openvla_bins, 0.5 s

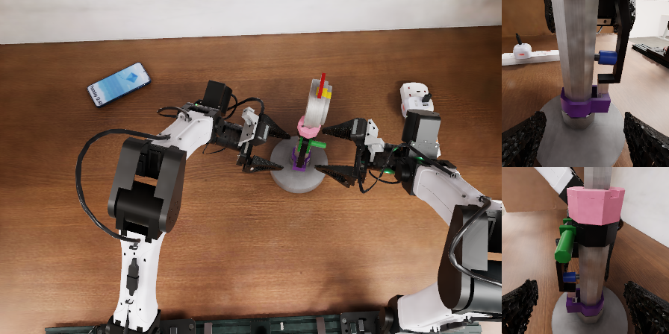R 150 -37 814, -95 -16 25, 24 -91 35, 78. L 68 -35 887, 95 28 10, -23 91 -34, 76. Camera 906, -1 -35 -94

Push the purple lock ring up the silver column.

120 133 133 124 128 125 213 135 132 126 129 128 126 207
